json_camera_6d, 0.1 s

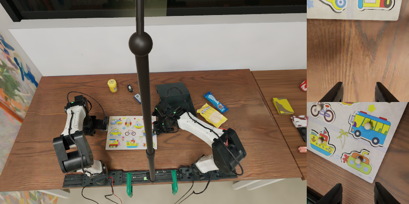R 18 159 952, -41 45 79, 87 -6 49, 31. L -328 164 961, 1 58 82, 4 81 -58, 32. Camera 997, 0 -57 -82
{"right": {"position": [0.018, 0.159, 0.952], "rotation": [-0.267, -0.891, 0.367, 0.872, -0.061, 0.485], "gripper": 0.031}, "left": {"position": [-0.328, 0.164, 0.961], "rotation": [0.999, -0.041, 0.014, 0.042, 0.815, -0.578], "gripper": 0.032}}

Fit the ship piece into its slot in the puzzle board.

{"right": {"position": [0.018, 0.159, 0.951], "rotation": [-0.267, -0.891, 0.366, 0.872, -0.061, 0.486], "gripper": 0.032}, "left": {"position": [-0.342, 0.150, 0.955], "rotation": [0.996, -0.079, 0.050, 0.094, 0.830, -0.551], "gripper": 0.032}}
